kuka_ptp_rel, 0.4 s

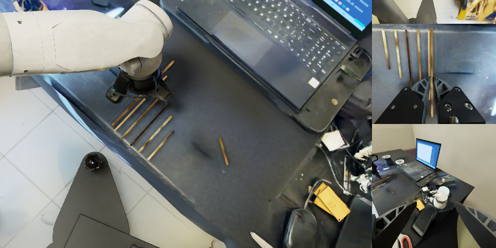R joints -132 -62 167 -130 18 50 76, 250 -417 250, 76 26 -60, 35 -94 3, 82. L joints -1 -47 25 -94 38 -52 -47, 413 163 31, 1 0 -100, 37 93 0, 3. Camera 138 50 862, 27 1 -96, 32 -94 8

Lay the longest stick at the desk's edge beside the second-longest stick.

L: PTP_REL {A1 0.12, A2 -0.01, A3 2.35, A4 1.86, A5 3.90, A6 0.39, A7 4.91}
L: GRIP(0.0)
